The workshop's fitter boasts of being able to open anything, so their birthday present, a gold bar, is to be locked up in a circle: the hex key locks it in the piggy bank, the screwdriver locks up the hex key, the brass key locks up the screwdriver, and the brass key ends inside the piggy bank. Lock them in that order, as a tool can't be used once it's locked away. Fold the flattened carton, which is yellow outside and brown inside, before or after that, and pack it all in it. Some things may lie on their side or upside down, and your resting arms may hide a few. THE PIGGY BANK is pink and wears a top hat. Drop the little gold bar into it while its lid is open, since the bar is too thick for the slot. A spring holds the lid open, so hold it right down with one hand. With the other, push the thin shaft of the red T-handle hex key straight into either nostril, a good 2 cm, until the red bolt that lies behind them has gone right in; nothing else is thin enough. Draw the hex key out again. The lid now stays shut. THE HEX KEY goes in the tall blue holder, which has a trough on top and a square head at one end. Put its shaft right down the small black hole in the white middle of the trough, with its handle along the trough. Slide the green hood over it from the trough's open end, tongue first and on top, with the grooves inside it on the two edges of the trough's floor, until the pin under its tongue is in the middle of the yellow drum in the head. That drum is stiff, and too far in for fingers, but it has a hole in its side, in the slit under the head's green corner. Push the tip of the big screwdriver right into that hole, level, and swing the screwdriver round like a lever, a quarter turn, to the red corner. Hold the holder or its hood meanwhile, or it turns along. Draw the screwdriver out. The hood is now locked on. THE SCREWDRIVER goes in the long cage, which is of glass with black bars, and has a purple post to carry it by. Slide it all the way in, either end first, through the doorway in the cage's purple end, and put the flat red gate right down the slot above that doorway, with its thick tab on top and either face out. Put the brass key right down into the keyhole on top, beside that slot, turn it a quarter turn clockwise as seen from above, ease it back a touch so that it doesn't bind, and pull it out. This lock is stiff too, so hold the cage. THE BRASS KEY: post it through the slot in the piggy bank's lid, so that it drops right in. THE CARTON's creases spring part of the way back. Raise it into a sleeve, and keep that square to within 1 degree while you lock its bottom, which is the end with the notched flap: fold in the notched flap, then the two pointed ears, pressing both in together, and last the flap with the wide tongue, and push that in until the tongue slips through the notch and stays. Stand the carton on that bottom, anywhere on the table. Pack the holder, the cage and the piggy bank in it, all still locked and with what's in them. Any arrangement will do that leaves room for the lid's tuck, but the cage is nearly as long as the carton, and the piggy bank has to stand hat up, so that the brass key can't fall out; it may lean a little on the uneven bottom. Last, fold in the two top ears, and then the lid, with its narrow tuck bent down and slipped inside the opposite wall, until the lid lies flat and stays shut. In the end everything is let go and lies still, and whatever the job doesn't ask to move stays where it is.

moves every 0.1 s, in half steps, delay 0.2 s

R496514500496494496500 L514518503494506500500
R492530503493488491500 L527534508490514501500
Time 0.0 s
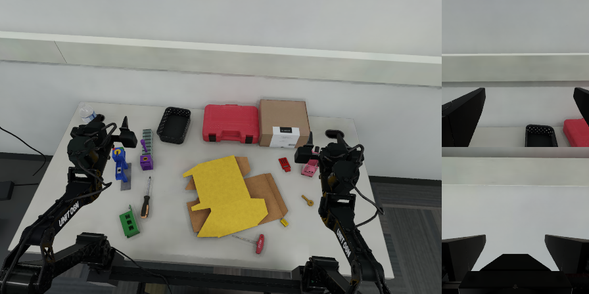C557 R585668373508494599400501509080 L417671389509500600600500491080

R490546505491482487500 L539550511486520503500
R486552505489478485500 L545556511484522503500
R488544503489482489500 L537550509486518503500
R490544503489482487500 L539552509484520503494
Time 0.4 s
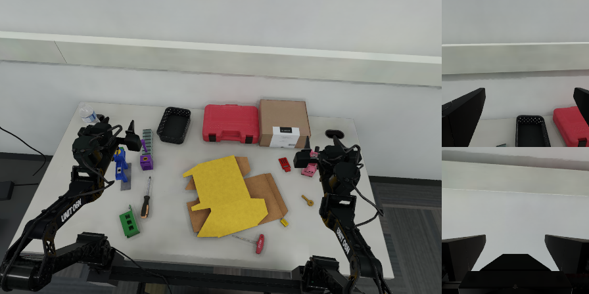C557 R582676374495500600401509495080 L425680391522510597598499478080

R488550503489480485500 L543556511484522503494
R486550503489480487500 L543554509484520503500
R486550503489482487500 L541554509484520501500
R490550503489480487500 L543556511484522501500
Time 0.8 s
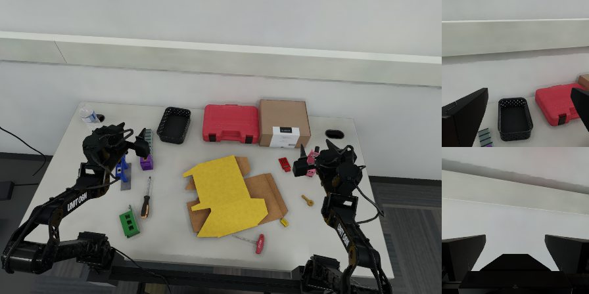C557 R580683374483507598403516482080 L432690392534519592594498466075

R488550503489480487500 L543552509486522503500
R488550503489480487500 L543554509484522503494
R488550503489480485500 L545556511484522503494
R488548503489480487500 L541554509484520503500
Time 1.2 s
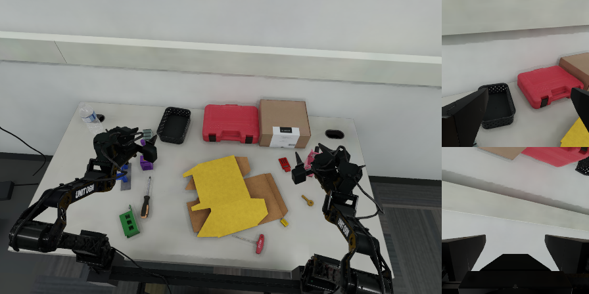C557 R577694375469517594409522466080 L441702394548531582587494452071

R488548503489480487500 L543554509484520503500
R488550503489480487500 L543556509484522503500
R490548503489480487500 L543552509486522501500
R490548503489480487500 L541552509484522501495
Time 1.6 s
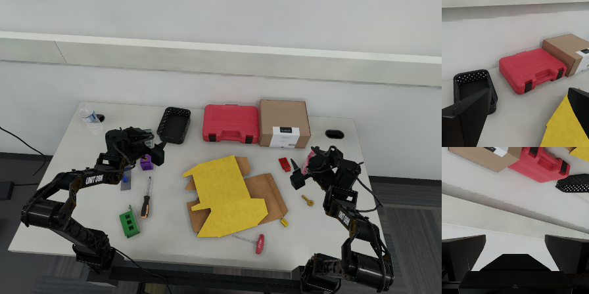C557 R575702375459526588416527453080 L449711395557539572581490442069

R488552503489480485500 L545556509482522503495
R488548501489482487500 L541552507484520503500
R490548503489480487500 L541552509486520503500
R488548503489478487500 L545556511484522503500
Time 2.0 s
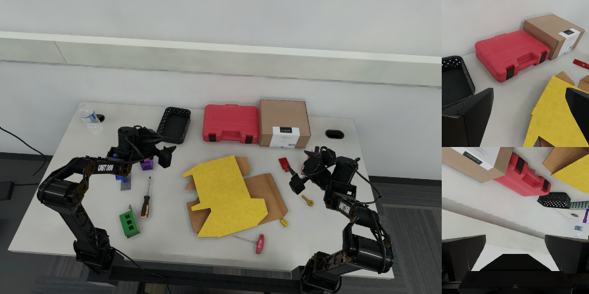C557 R572713376450537578427530438080 L458723397567548557570483431065

R488548501489480487500 L541552509486522503500
R488548503489480487500 L541552507484522501495
R488550503489480487500 L543556509484522501495
R490546503491482487500 L541552507484520503500
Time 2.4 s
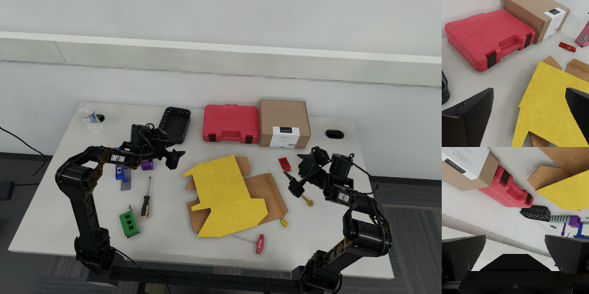C557 R570722376443548567440531426080 L467734398573554541560476423062

R490548501489480487500 L541552507484520503500
R488550501487478487500 L543554509484522503500
R490548501489480487500 L541550507484522501500
R490548503491480487500 L541550507484522501500
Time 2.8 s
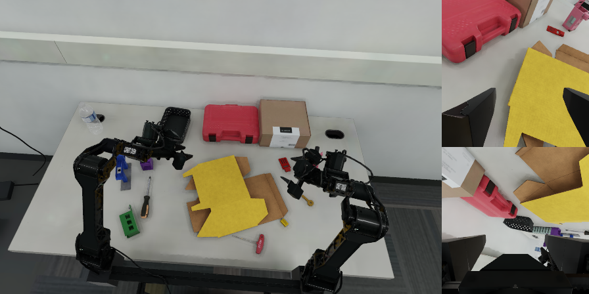C557 R567731376438557554455530416080 L475745399577559523549468419061

R490552501489480485500 L543554511484522503500
R490548501489482487500 L539550509486520503500
R488550501489480487495 L541550507486520501500
R488554503487478485495 L545554509484522501500
